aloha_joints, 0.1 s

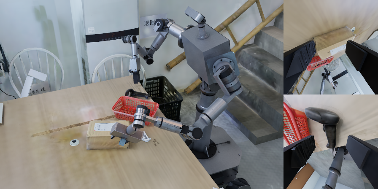R joints 128 -74 -63 -118 54 128 63, 286 -277 109, 7 42 -90, -47 -78 -40, 66. L joints 14 57 -78 -57 -73 88 -86, 586 314 167, 15 -62 -77, 84 -33 43, 65. Camera 883 1474 1259, -28 -78 -56, -94 34 0
[0.238, 1.001, -1.362, -1.002, -1.278, 1.541, -1.507, 0.91, 2.230, -1.291, -1.096, -2.057, 0.935, 2.233, 1.091, 0.92]

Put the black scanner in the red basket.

[0.251, 1.005, -1.359, -1.024, -1.265, 1.526, -1.533, 0.91, 2.211, -1.299, -1.126, -2.032, 0.909, 2.179, 1.065, 0.92]
